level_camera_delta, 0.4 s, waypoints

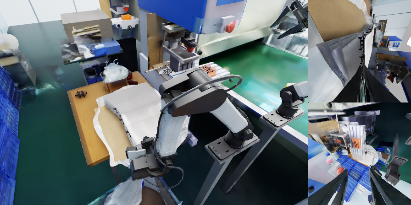R 469 203 634, -52 79 33, 37 56 -74, 49. L -38 593 415, -33 35 88, -15 -94 32, 6. Camera 690, 0 67 74, 100 0 0

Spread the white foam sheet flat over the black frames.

R500501499500501500501 L501500500501500499511
